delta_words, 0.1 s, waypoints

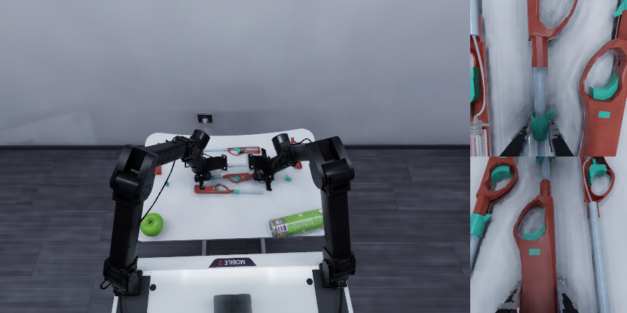R 57 983 475, -72 70 -4, -6 -1 100, 30. L -111 979 471, 26 97 2, 6 0 -100, 13. Camera 996, -1 87 50, 100 1 0

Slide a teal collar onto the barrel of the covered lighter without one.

R near 1 tipaway 0 close 14 L right 16 away 1 tipaway 0 close 13
